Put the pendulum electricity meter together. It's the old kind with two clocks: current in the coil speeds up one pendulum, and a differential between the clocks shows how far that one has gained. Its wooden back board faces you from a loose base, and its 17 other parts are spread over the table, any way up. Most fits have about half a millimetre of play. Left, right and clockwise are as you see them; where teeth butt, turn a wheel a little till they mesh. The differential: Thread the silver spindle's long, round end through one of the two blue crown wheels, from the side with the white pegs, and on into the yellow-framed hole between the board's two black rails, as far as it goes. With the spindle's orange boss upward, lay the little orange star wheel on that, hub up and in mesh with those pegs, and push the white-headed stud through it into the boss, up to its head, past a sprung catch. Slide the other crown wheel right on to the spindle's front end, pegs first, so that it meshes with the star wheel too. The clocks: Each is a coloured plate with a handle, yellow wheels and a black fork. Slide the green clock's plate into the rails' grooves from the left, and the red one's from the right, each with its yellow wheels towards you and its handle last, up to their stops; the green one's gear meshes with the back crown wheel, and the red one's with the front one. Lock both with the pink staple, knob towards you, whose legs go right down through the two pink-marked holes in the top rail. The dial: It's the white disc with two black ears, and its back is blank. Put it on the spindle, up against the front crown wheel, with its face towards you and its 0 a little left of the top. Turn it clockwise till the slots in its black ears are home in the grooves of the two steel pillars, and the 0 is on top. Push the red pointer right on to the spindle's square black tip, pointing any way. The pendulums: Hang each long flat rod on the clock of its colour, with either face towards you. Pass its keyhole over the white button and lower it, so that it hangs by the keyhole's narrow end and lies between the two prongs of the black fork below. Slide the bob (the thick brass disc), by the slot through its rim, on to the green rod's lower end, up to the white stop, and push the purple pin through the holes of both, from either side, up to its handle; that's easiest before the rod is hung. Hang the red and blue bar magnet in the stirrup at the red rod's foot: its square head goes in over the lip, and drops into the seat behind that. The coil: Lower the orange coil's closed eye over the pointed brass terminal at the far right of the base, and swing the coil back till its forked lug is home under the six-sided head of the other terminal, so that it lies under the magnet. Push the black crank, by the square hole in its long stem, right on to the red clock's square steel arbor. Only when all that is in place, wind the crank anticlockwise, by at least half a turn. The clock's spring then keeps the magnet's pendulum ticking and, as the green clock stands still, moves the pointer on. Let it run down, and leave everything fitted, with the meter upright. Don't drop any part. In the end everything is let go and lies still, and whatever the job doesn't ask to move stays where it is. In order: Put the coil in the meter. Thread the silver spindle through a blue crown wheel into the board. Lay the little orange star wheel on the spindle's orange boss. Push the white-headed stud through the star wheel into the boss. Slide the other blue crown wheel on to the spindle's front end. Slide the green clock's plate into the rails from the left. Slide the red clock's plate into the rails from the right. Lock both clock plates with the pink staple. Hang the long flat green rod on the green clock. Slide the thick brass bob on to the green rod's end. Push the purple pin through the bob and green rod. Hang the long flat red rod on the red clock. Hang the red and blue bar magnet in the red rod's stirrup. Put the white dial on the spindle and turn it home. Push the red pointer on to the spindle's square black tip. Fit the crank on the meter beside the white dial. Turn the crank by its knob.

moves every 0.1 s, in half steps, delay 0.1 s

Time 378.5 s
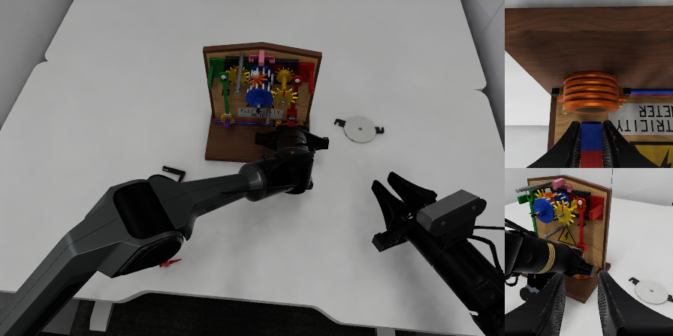C560 R549625309458518589591500542022 L521664361508559580401500510014

L501500490
L501500490500494498490
L499500490
L499500490
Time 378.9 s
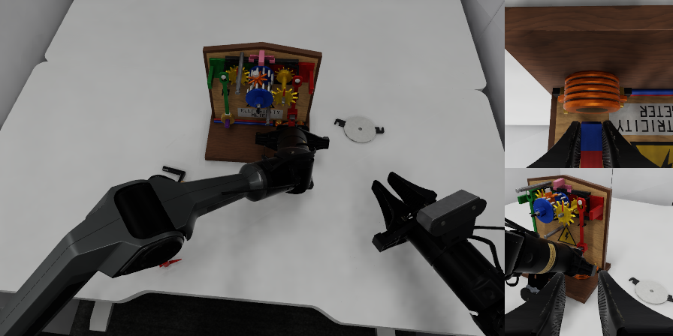C560 R549625309458518589591500542022 L522664362508559580400500510014

L499500492
L499500492
L499500492
L499500492
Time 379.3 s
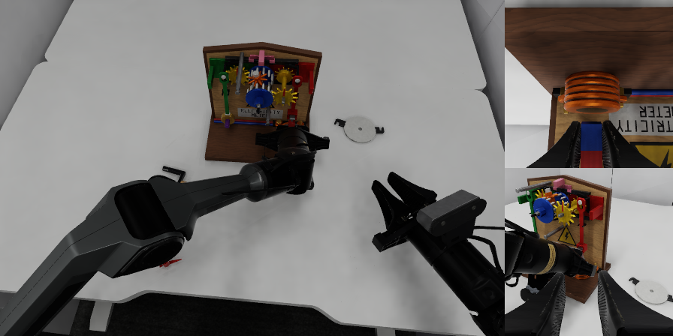C560 R549625309458518589591500542022 L522664361508559580400500509014

L499500494
L500502496
hold
hold
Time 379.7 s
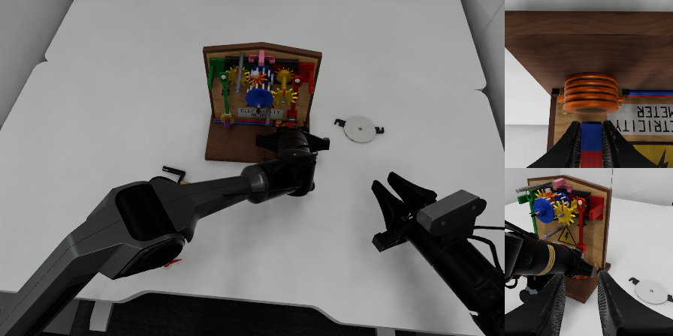C560 R549625309458518589591500542022 L521664361506559580400500508014

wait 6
L498500502496504502490
L494500503492508503490
L496500504494508503490
L496502504496506502490
L496500504
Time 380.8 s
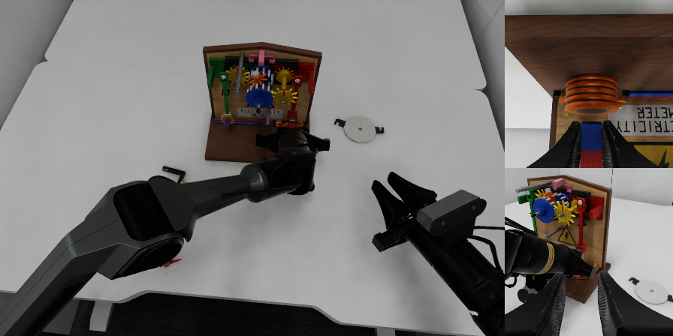C560 R549625309458518589591500542022 L521664360507561579400500509014

L496500504
L496502504
L496500502
hold
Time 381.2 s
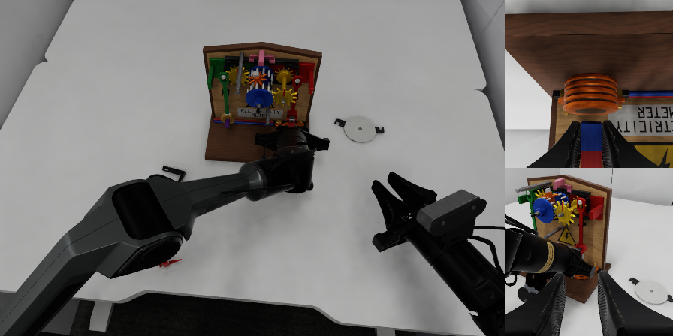C560 R549625309458518589591500542022 L521664360508561579401499510014

hold
hold
hold
L500502500
L500504500
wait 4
L500504502
L498504502
L500504502
L500504502
hold
hold
L500504502
L498504502
L498504502
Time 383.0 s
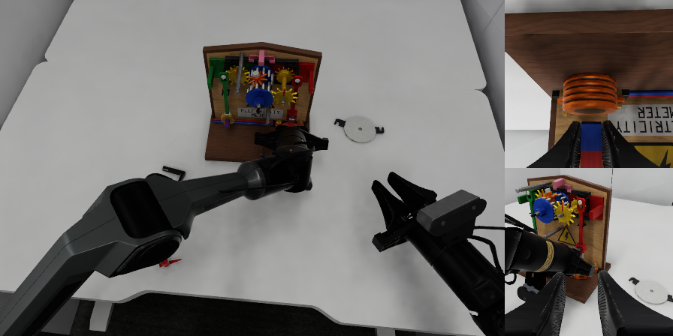C560 R549625309458518589591500542022 L521664361508561578401499511014

L498504500
L500504500
L500504498
L500504498
L498504498
hold
L500504498
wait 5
L498504500
L498504502
L498504500
L500504500
L500504500
L500504500
L500504500
L500504500
L500504500
L500504500
L500504500
L500504500
hold
L500504500
hold
L500504502
L500504504
L501504508
L501504510
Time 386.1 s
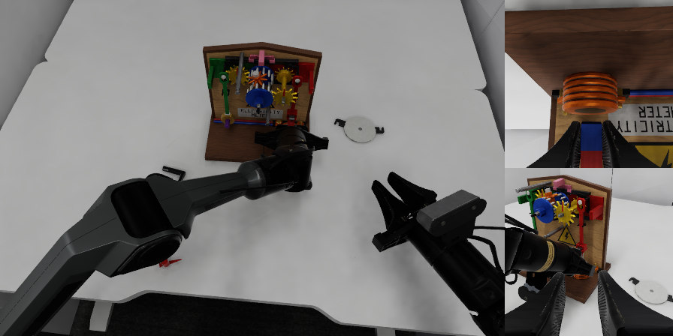C560 R549625309458518589591500542022 L521664361508561579401499511014

L499504508
L498504504
L498504502
L500504500
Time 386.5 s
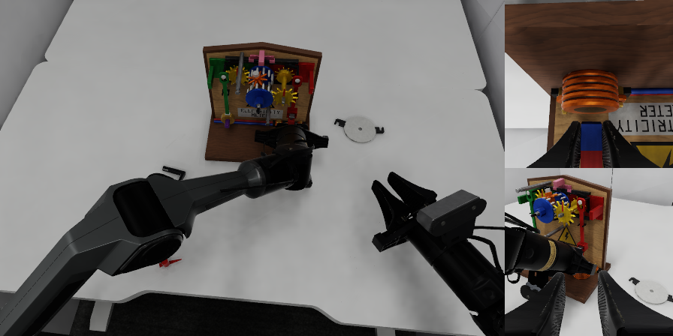C560 R549625309458518589591500542022 L521664362508561579401499511014

L500504500
L498504500
L498504500
L500504500
L500504500
L498504500
L500504500
L500504500
L498504500
L502500502506494497490
L504498504516490496490
L505498506522490496490
L501498506524492497490
L498498504520496498490
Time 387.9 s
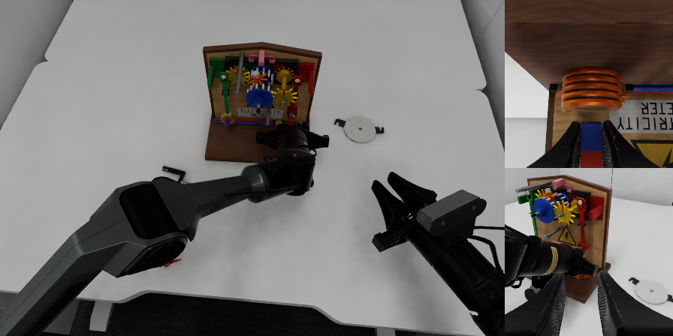C560 R549625309458518589591500542022 L522665364507554584400500508014

L498498504516498498490
L498498504514498498490
L500498504514498498490
L500498504508498499490
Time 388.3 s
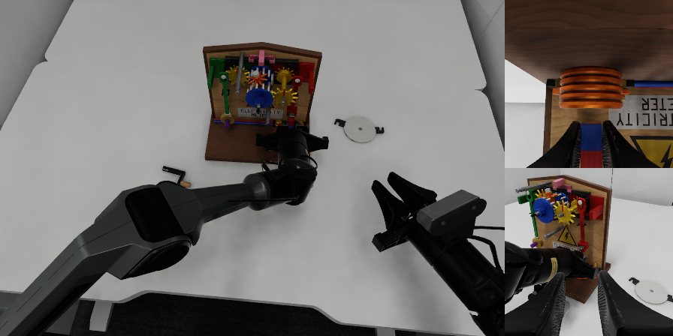C560 R549625309458518589591500542022 L522665365507546588400500507014

L499498506
L498498504
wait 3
L500498502
L500500500
hold
hold
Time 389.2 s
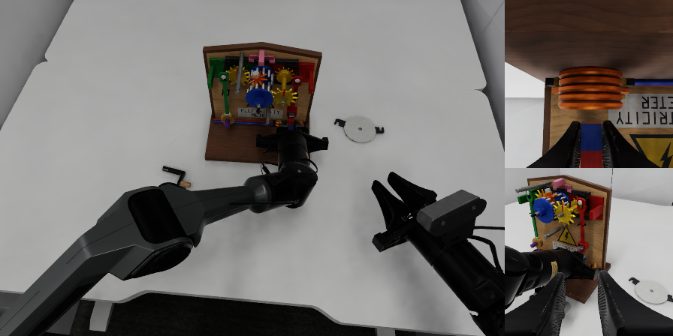C560 R549625309458518589591500542022 L522665365506544590400500507014

hold
hold
hold
hold
L502500500
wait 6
L500498502
L498498502
L496498500
hold
hold
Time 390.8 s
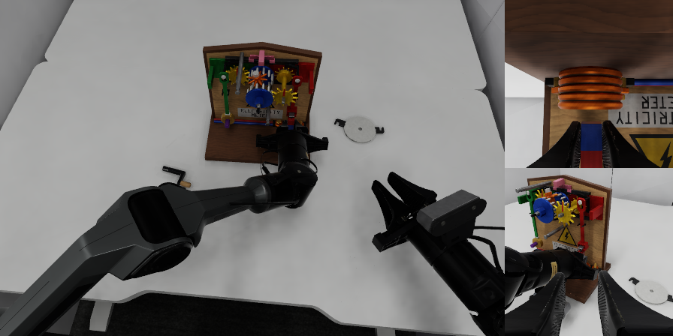C560 R549625309458518589591500542022 L521665365506543590400500507014

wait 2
L500498500
hold
L502496502
L502496502
L502496502
L502496502
L502496502
L502496502
L502496502
L502496502
L502496502
L502496502
L504496502
L502496502
L502496502
L502496502
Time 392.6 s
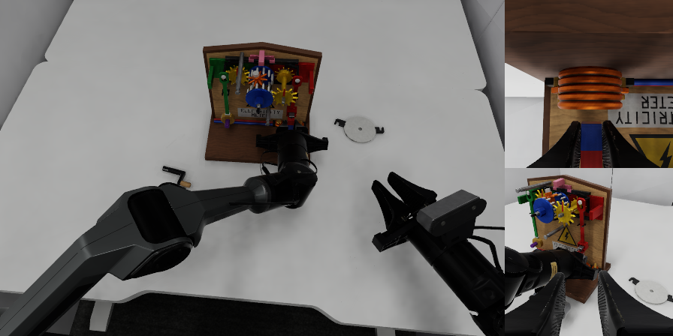C560 R549625309458518589591500542022 L522665365506544590400500507014

L502496502
L502496502
hold
hold
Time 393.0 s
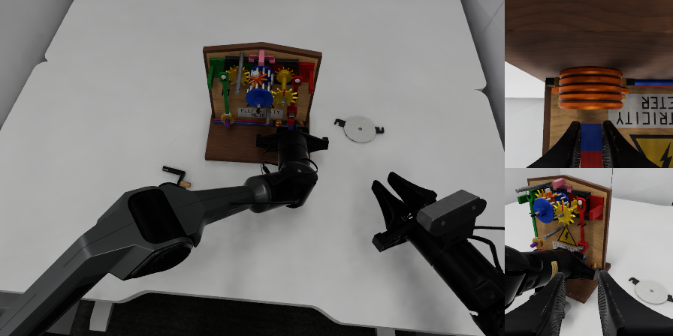C560 R549625309458518589591500542022 L522665365506544590400500507014

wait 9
L500496500
L500494500
L500494500
L502494500
L502494500
L502494500
L502496500
L502494500
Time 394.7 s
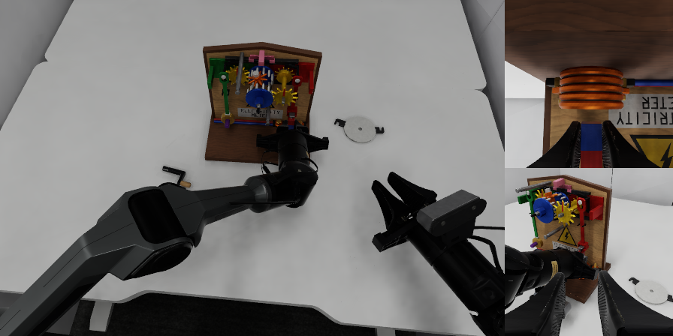C560 R549625309458518589591500542022 L522665365506544589400500507014

L502494500
L502496500
L500496500
L500496500
L502496500
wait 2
L500496500
L502494500
L502494500
L502492500
L502492500
L502492500
L502492500
L502492500
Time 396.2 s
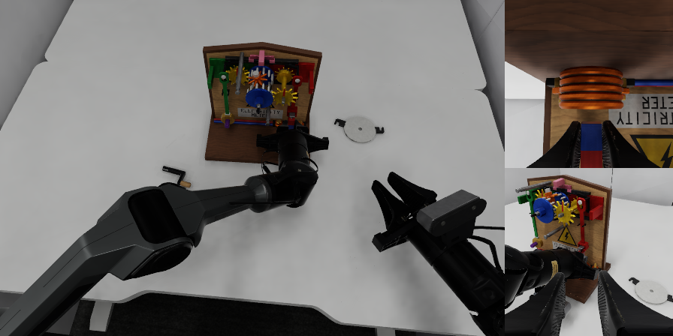C560 R549625309458518589591500542022 L522665365506545589400500507014

L500494500
L500494500
L500494502
L500494502
L500494500
L500494500
L500496500
L500496502
L500496502
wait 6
L500496500
L502494500
L502494500
L500494500
L500494502
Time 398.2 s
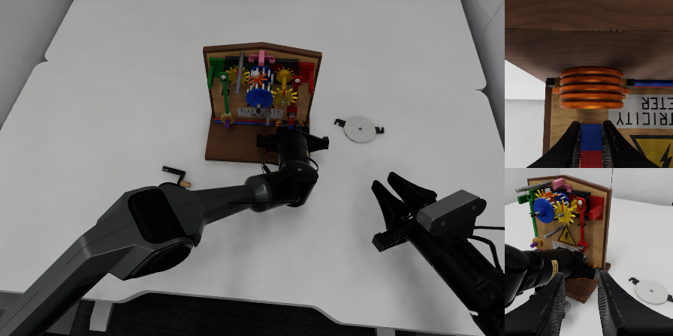C560 R549625309458518589591500542022 L522665365506545589400500506014

L500494502
L500494502
L500494502
L500496502
L500496502
L500494502
L500496502
L500496500
hold
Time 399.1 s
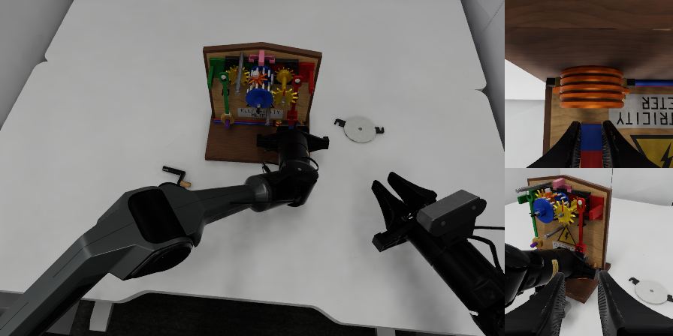C560 R549625309458518589591500542022 L522664365506545589400500506014

hold
hold
hold
hold
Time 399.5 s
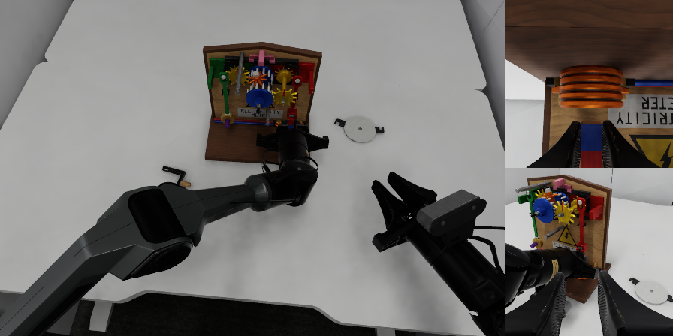C560 R549625309458518589591500542022 L522664365506545589400500506014

hold
hold
hold
hold
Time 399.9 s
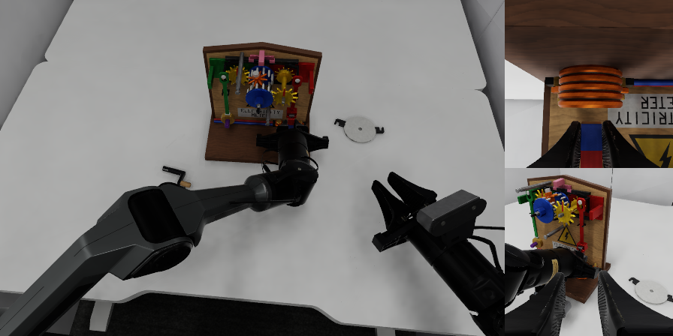C560 R549625309458518589591500542022 L522664365506545589400500506014

hold
hold
hold
hold
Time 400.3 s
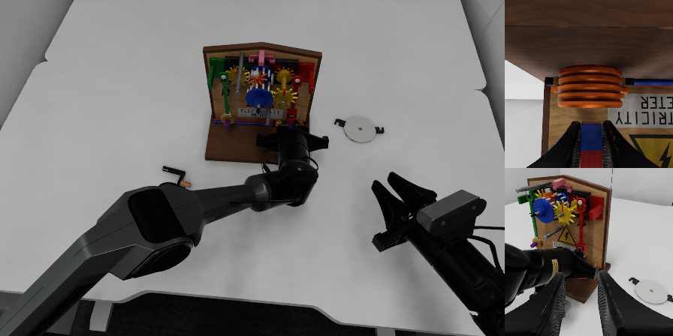C560 R549625309458518589591500542022 L522664365505545589400500506014

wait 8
L500500502
L500500504
L502502502
L502502502
L502504502
L502506502
L502506502
L502506502
L502506502
L502506502
L500506502
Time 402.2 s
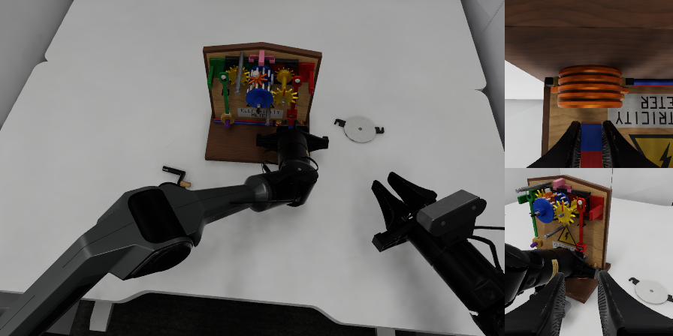C560 R549625309458518589591500542022 L522665365505545589400500506014

L500502502
hold
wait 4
L500502500500500500516
L500502500500500500516
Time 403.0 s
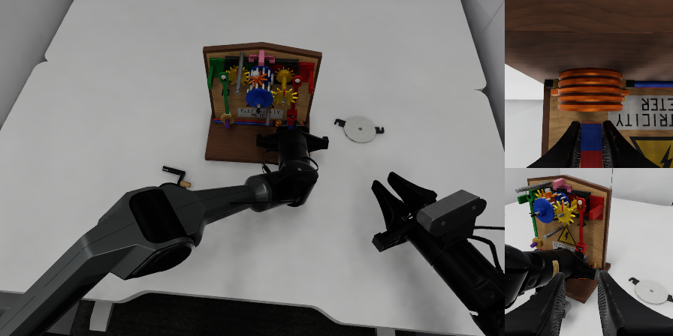C560 R549625309458518589591500542022 L522665365505545589400500506014

L500502500500500500513
hold
hold
hold
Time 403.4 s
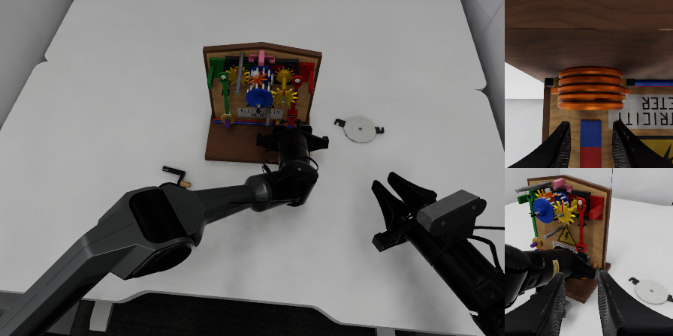C560 R549625309458518589591500542022 L522665365506545589400500506028

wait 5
R505504511499500492500 L499496490
R513506523500502482500 L498492478
R528514551500502464500 L499486468
R542520574500504448500 L502478460
R557528600498504428500 L506468447
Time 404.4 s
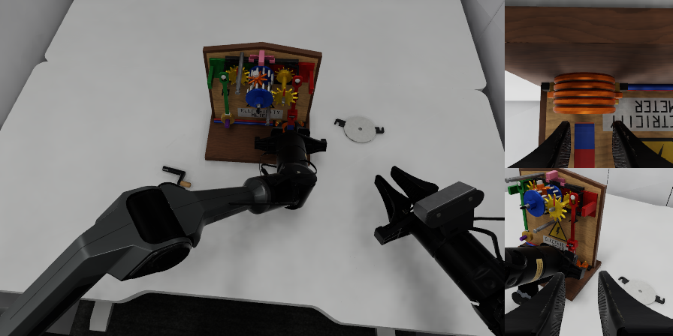C560 R552626313461522590590489542022 L520665363505545589400500505028

R567534615495504414500 L505464437
R570540623492500404540 L495454416498500498500
R568544625487498403540 L487448401493498495500
R561548620483492403540 L450460427478490478500
